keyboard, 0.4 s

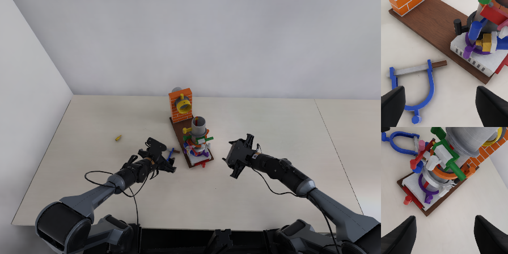R 145 725 387, -52 63 59, 41 -42 81, 60. L -109 803 407, 32 71 62, 88 3 -48, 71. Camera 929, 0 82 57, 100 0 0

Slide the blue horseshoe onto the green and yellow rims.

R> r4 w5 i10 q3 l6 L> a24 f29 s10 i3 q6 l2 x9
